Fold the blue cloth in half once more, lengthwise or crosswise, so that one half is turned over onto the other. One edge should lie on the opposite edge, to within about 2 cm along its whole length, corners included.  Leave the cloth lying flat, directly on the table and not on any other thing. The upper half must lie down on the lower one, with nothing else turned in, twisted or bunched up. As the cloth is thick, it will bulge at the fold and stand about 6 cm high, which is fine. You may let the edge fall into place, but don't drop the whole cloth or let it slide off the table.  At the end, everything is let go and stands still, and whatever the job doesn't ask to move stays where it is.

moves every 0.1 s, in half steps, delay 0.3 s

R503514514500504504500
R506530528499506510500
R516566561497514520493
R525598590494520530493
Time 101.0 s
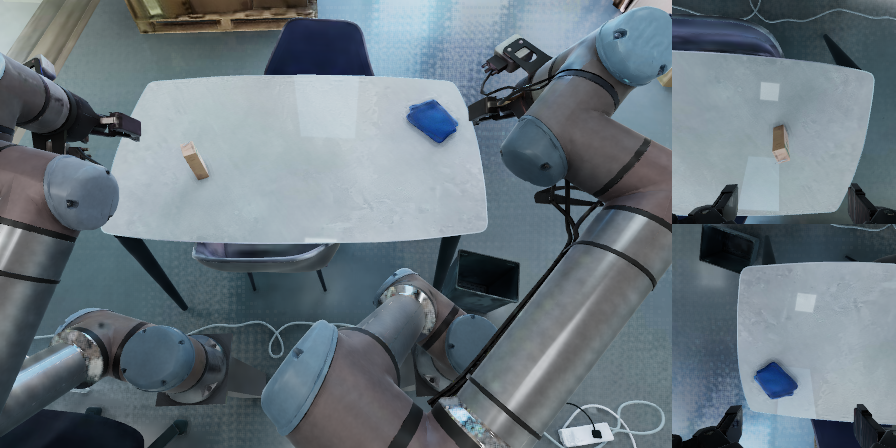C563 R576630372498586551400501495087 L393636367495589546400497496087

R533626612494526538487
R539646626493530544487
R540658633493532546487
R540664635491534548489
R540668637491534548488
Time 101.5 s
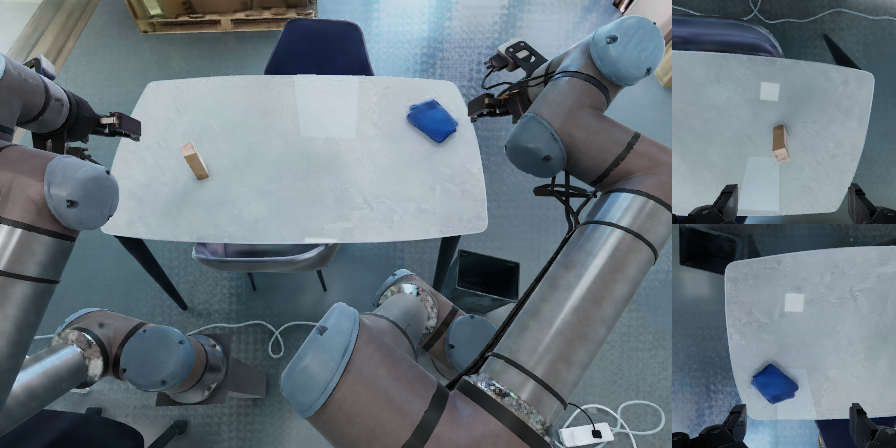C563 R579641382493587549401490503081 L393636367495589546400497496087

R540670635491534548489
R540672635491534548488
R538674634491534548489
R536674634491534548488
R534676634493534550489
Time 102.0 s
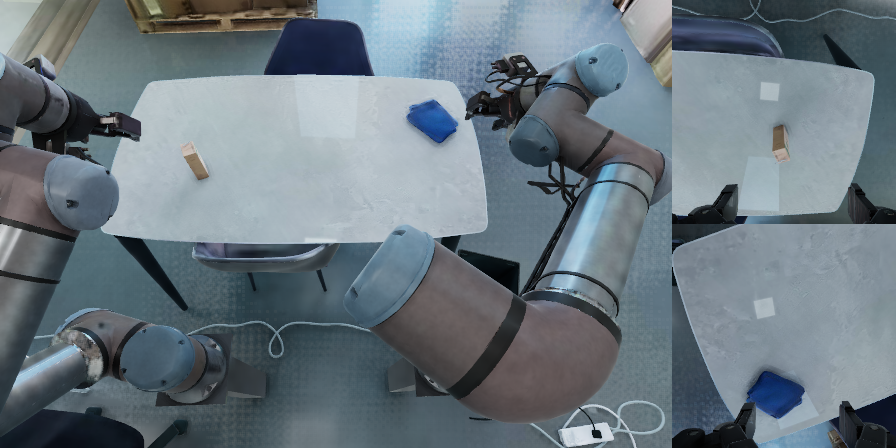C563 R586665402480585548408467520067 L393636367495589546400497496087

R532674634493534550490
R530674636493534548491
R524674636493534548495
R518674637491534548500
R509658625493532544500
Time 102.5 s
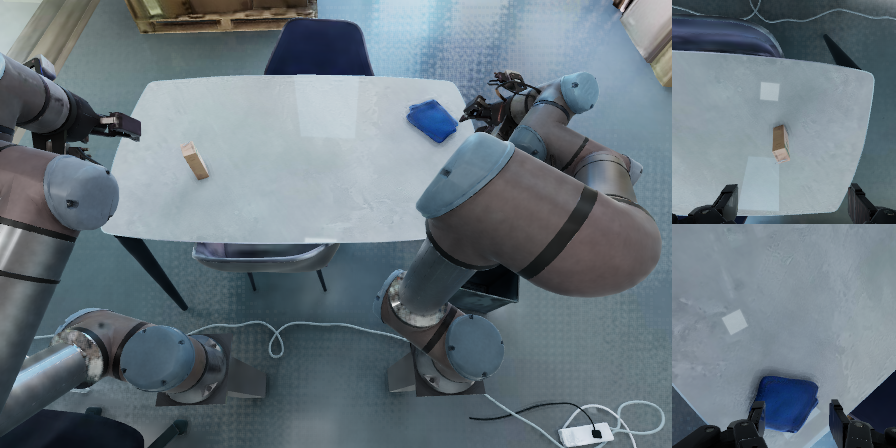C563 R591691422467581549424446538053 L393636367495589546400497496087

R501642612494528540500
R495612588494522532500
R492586568497516524500
R493556544497510516500
R494532528499506510500
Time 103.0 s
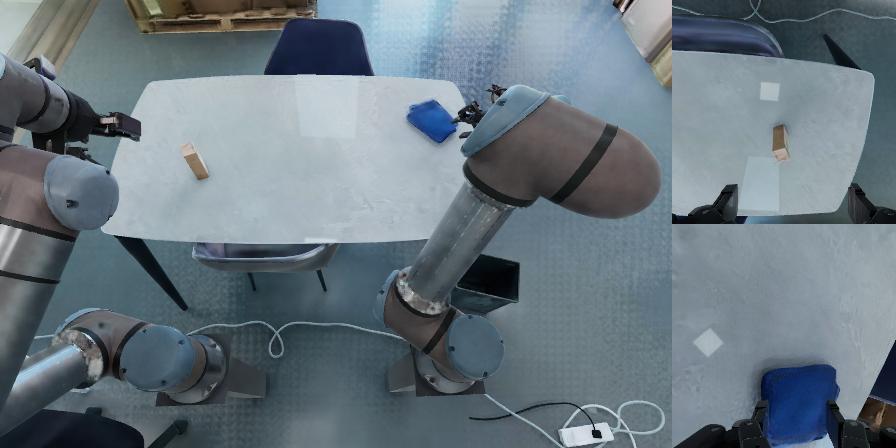C563 R594715442458574553446433551049 L393636367495589546400497496087

R497516514
R498508508
R500504504
hold
hold
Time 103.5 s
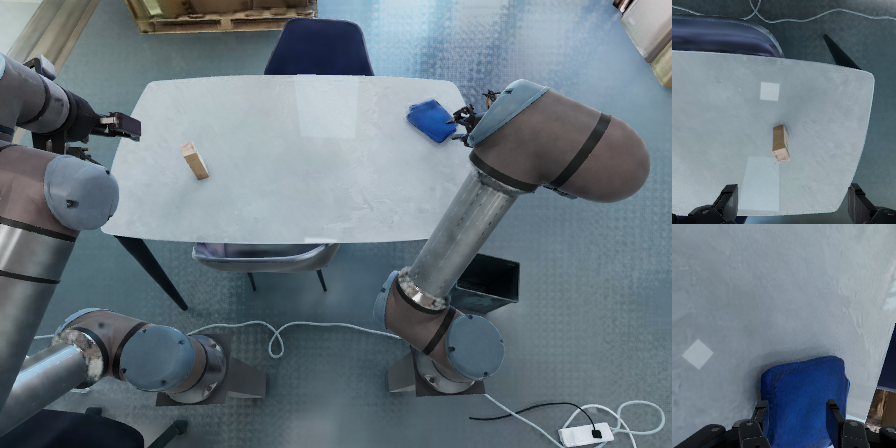C563 R593724448455571554455429555049 L393636367495589546400497496087

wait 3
R502486504
R504476506
R511480519
R518486531500498498500
R516500529
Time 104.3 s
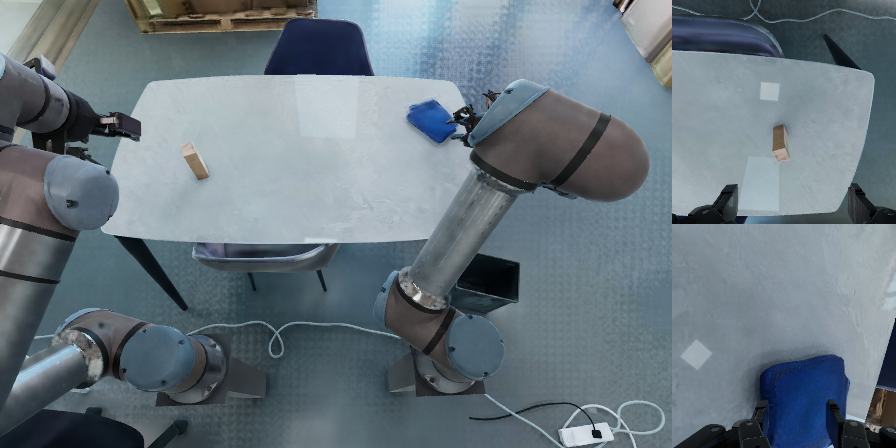C563 R593724449455570555456429555049 L393636367495589546400497496087

R513514525
R507518516
R504514508
R502508504
R502504502
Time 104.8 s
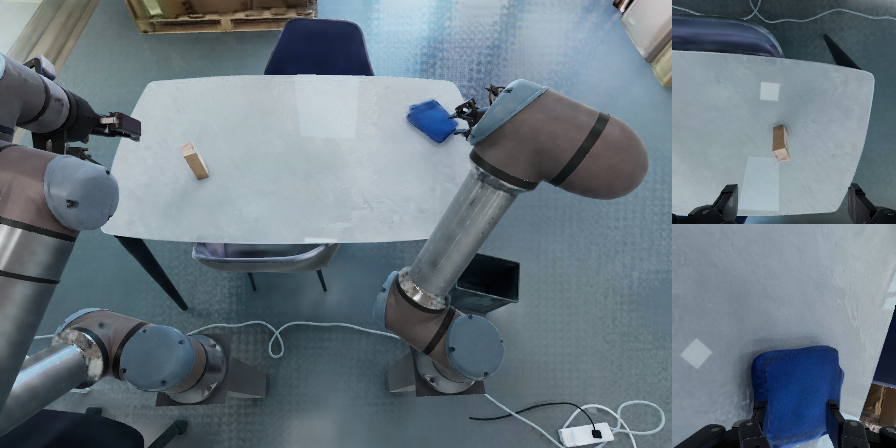C563 R595723452455571554455429554049 L393636367495589546400497496087

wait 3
R500514500
R500528498
R498540500
R496548502
R492548504500500502492
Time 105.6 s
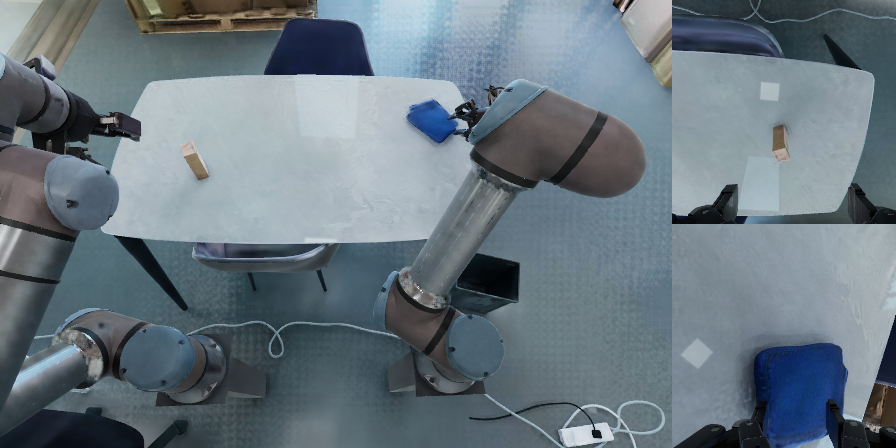C563 R596724453455571554455429554049 L393636367495589546400497496087

R490544507498500502492
R487534511498500502483
R487526513500500500483
R487518513500500500481
R489516513500500500483
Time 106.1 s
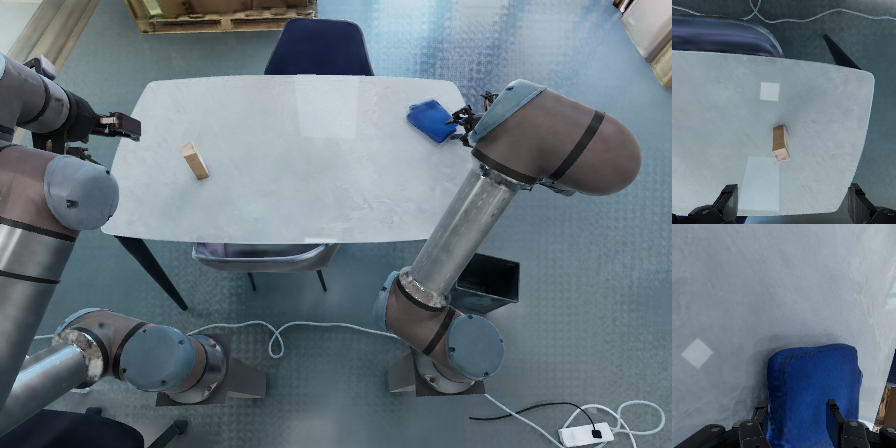C563 R595731454455571554455429554046 L393636367495589546400497496087

R491512510500500500474
R494510508500500500475
R496506504500500500474
R498502502500500500476
R500486502490492493484
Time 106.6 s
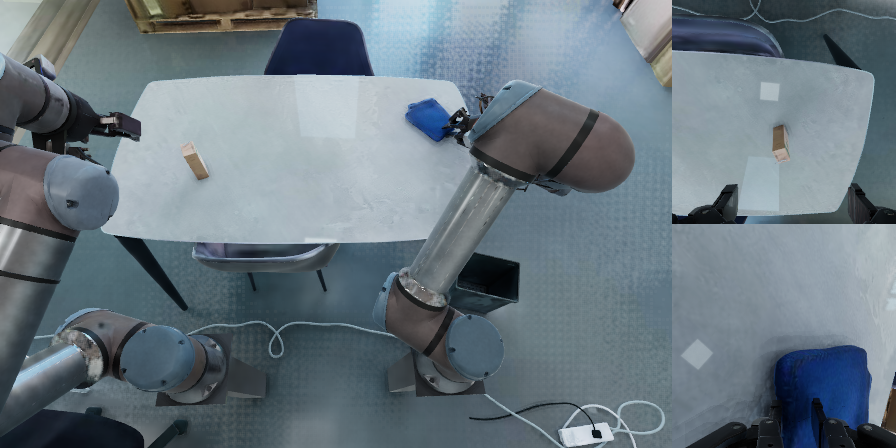C563 R593734456454571554455429554025 L393636367495589546400497496087

R500468502483482485484
R500446504470464468484
R498424506461448456490
R492416508455436443490
R488414507454426437490
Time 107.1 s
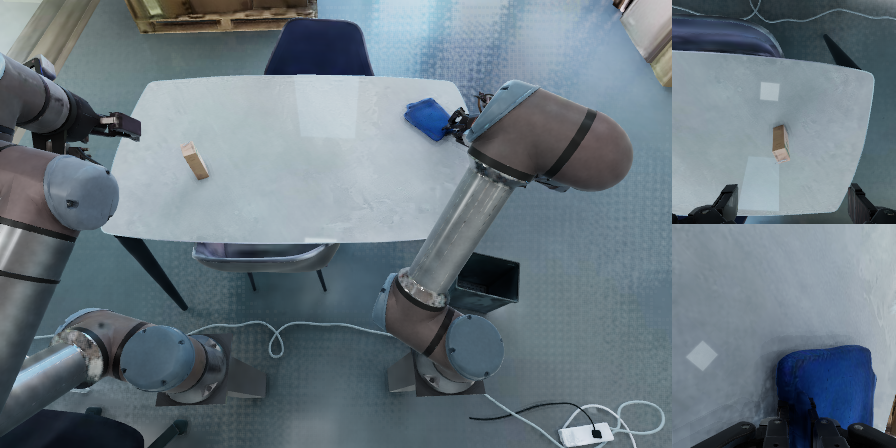C563 R593734456455574550451432555015 L393636367495589546400497496087

R480416505456426429490
R474420504458428425490
R466426504463436416490
R458432504465442410490
R450442503468454402490
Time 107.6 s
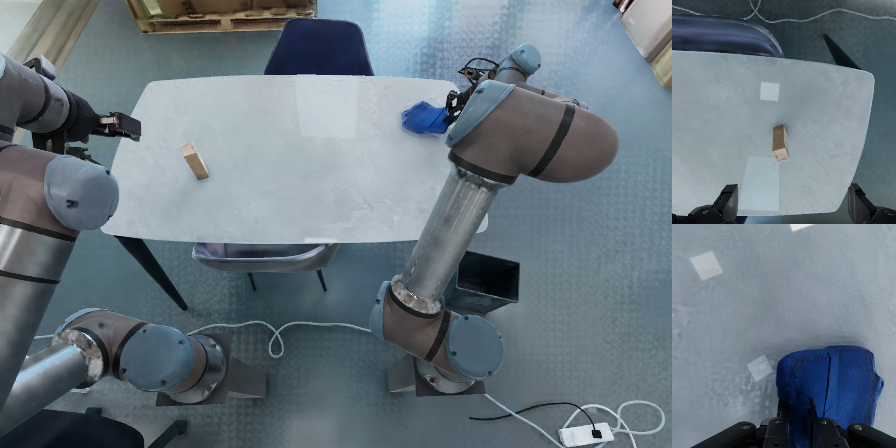C563 R592723458468593519419463546015 L393636367495589546400497496087

R444446505472464396490
R437456508474476392490
R433462510476486390490
R427470514479492389490
R421474515481496387490
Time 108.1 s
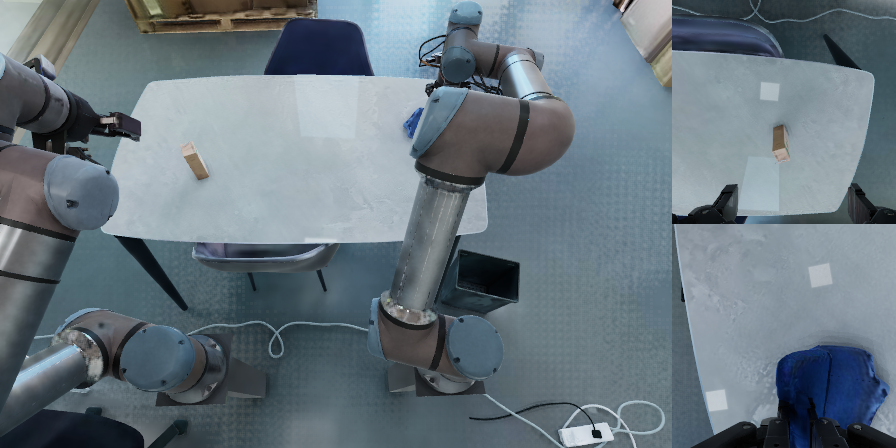C563 R585715458514599497404514522014 L393636367495589546400497496087

R411488519481496387490
R403498520481496385490
R399520522484496399490
R399540522487496411490
R415550519492496437490
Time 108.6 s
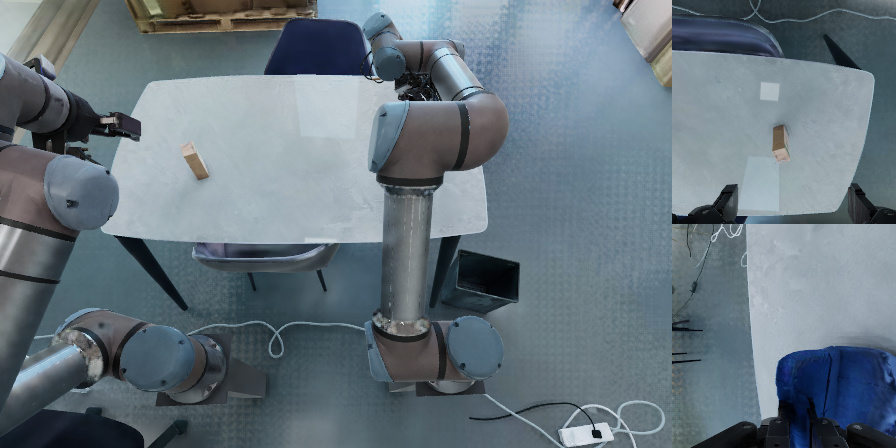C563 R575711460566574486427567513014 L393636367495589546400497496087

R433556516494496458490
R457544510497498476490
R476530505499498488490
R488518501498500494490
R494508500
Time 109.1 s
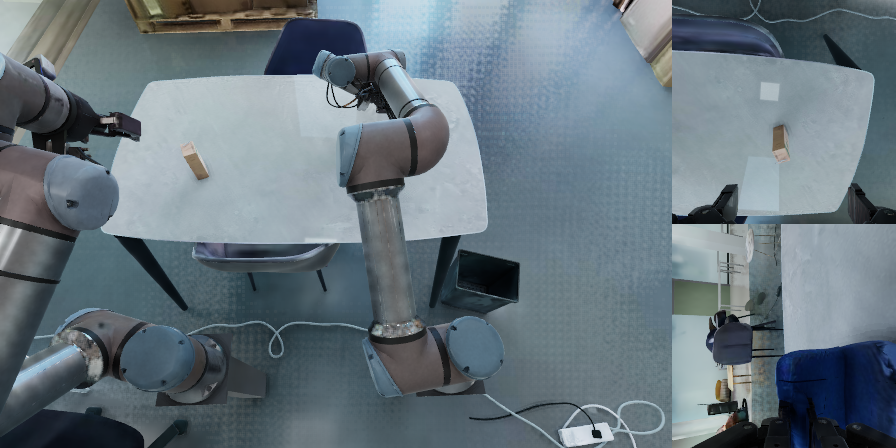C563 R561717463590540483461592507013 L393636367495589546400497496087

R498504500
hold
hold
R494508502500500500514
R488516501500500500506
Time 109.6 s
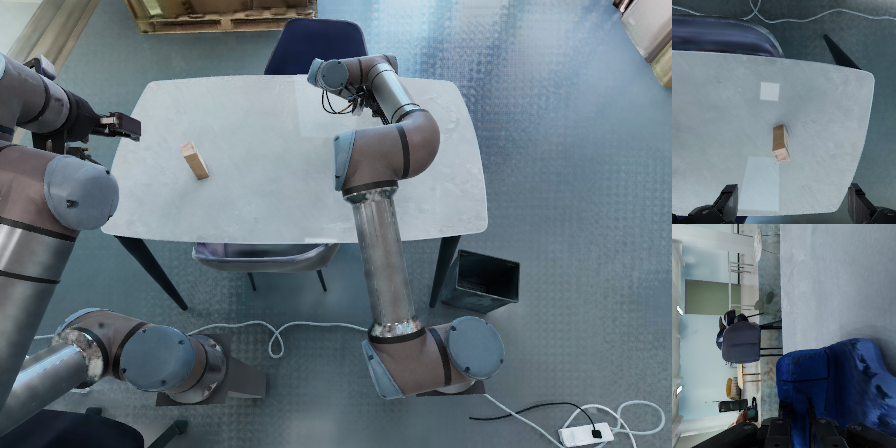C563 R559719463592536483465593506013 L393636367495589546400497496087

R482522503500500500513
R476524505500500500513
R470522504500500500513
R462520506500500500509
R453512507502500504513
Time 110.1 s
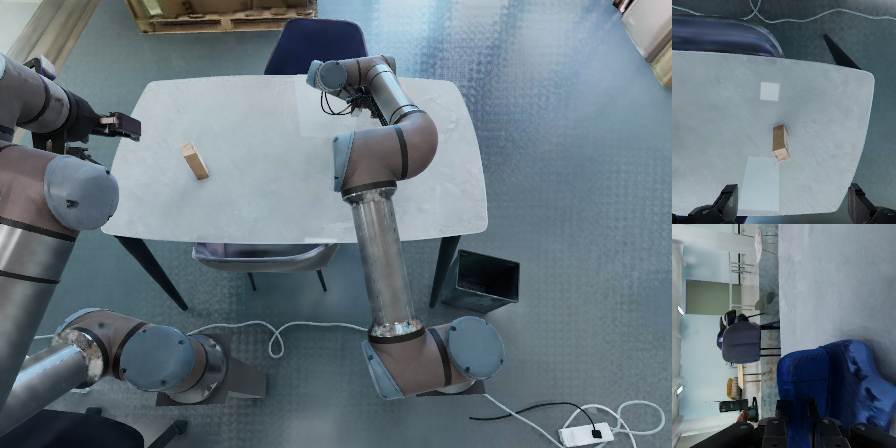C563 R558721463592536483465593506019 L393636367495589546400497496087

R447506509502500508511
R449486509505500522522
R451470507506500534521
R466438506509500553532
R476404505514500567530
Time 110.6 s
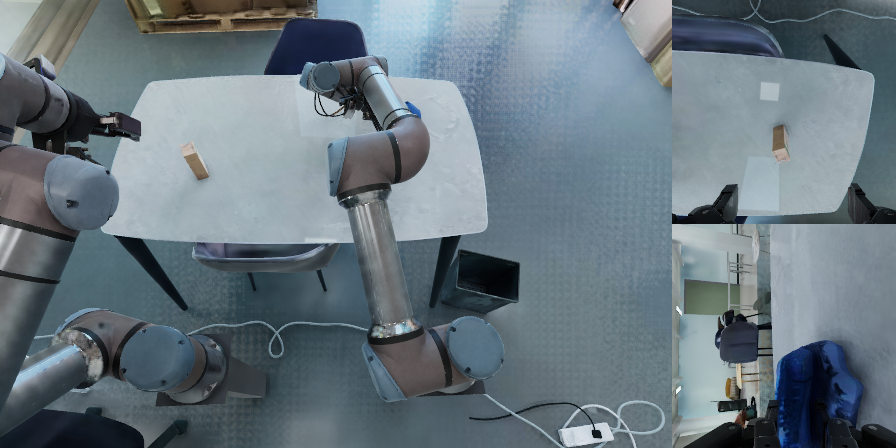C563 R552724464591537483464593506033 L393636367495589546400497496087

R492378504515498579536
R504358502517498585532
R510358501515498581524
R514362499516498573520
R512384499513498557508
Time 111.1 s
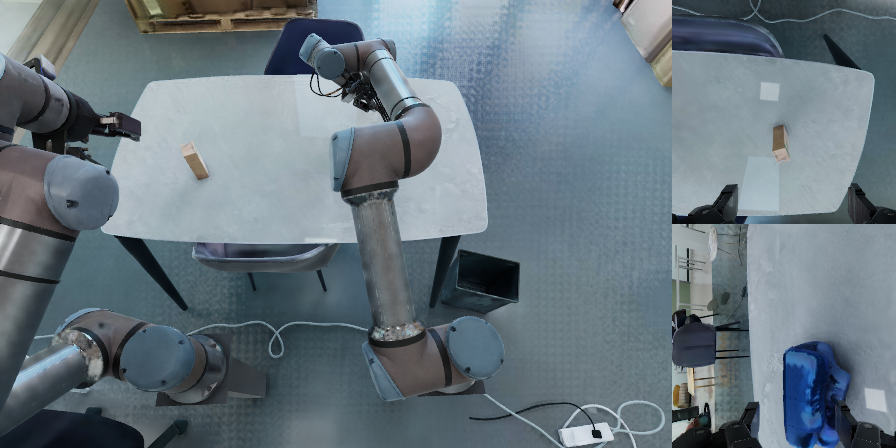C563 R547715465578561485440579511065 L393636367495589546400497496087

R512406499510498543500
R508436498506498526500
R506460500503498516500
R504476500502500508500
R502486500
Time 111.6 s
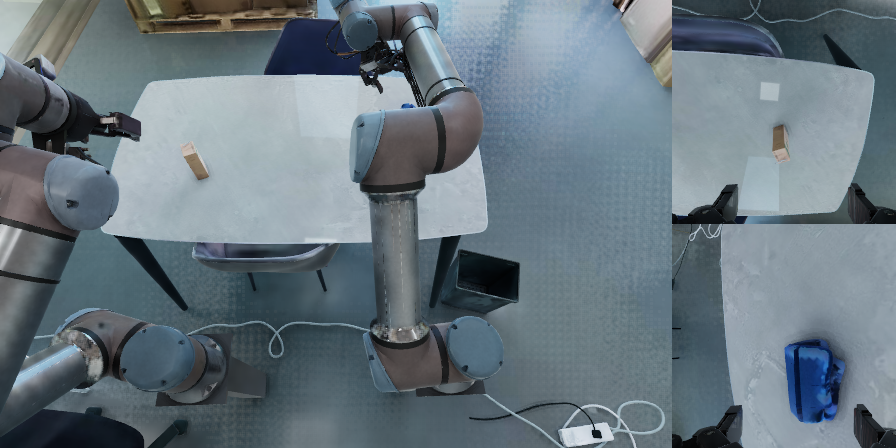C563 R548696465552585490417553515087 L393636367495589546400497496087

R502490500
R502490500
R502492500
R502494500
hold
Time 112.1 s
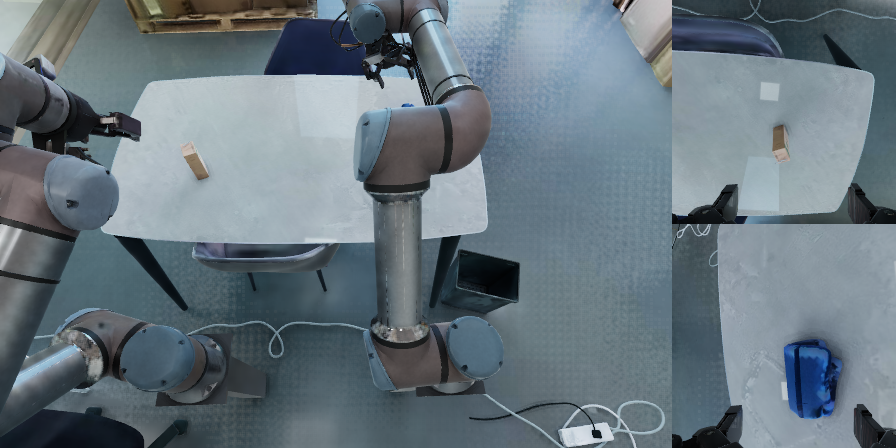C563 R549693465548587490414549515087 L393636367495589546400497496087

hold
hold
hold
hold
hold
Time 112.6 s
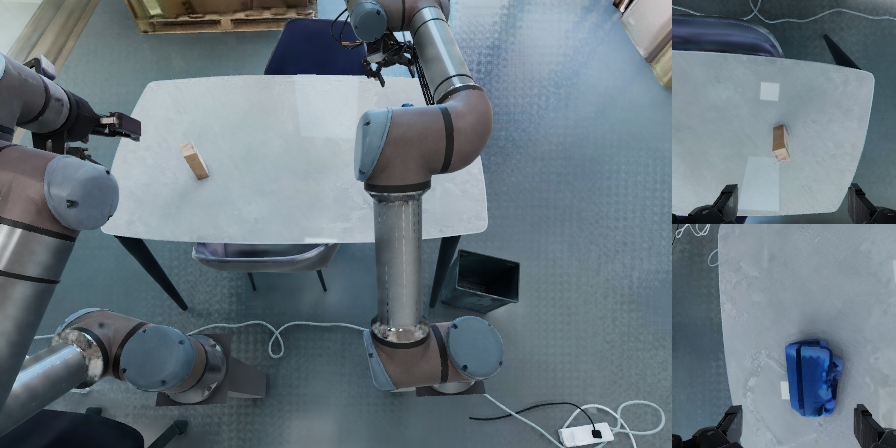C563 R549692465548587491414549516087 L393636367495589546400497496087

hold
hold
hold
hold
hold
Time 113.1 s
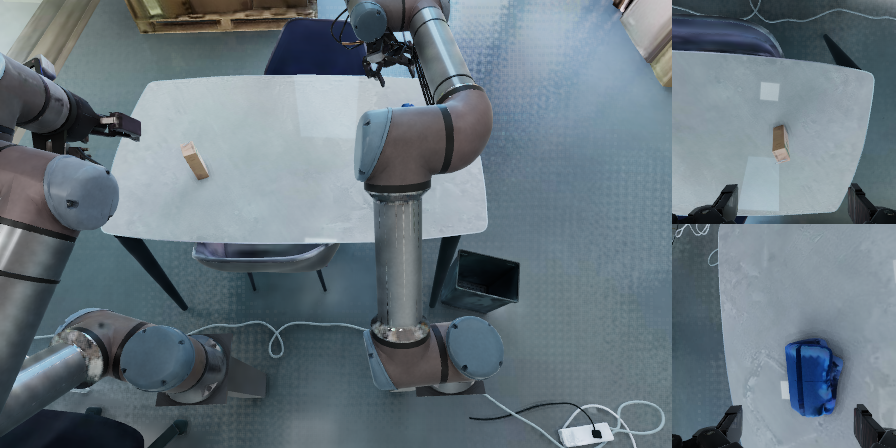C563 R549692465548587491414549516087 L393636367495589546400497496087

hold
hold
hold
hold
hold
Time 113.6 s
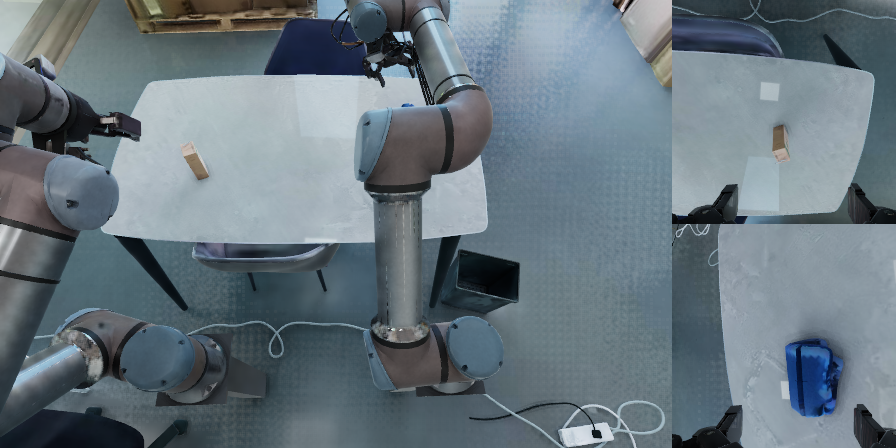C563 R549692465548587491414549516087 L393636367495589546400497496087

done
